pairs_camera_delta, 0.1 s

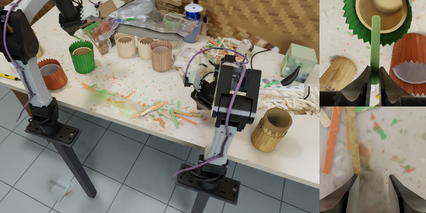R 160 -11 1010, -55 28 79, 29 -82 49, 32. L -361 -308 1040, 13 38 92, 15 90 -40, 8. Camera 852, 0 -62 -79

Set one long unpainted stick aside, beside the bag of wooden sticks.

R: position x=-14 y=+8 z=+6 rotation rx=-0.5 ry=-3.8 rz=-0.8 grip=-3 | L: position x=-9 y=-10 z=+11 rotation rx=+3.6 ry=-1.3 rz=+2.3 grip=-8
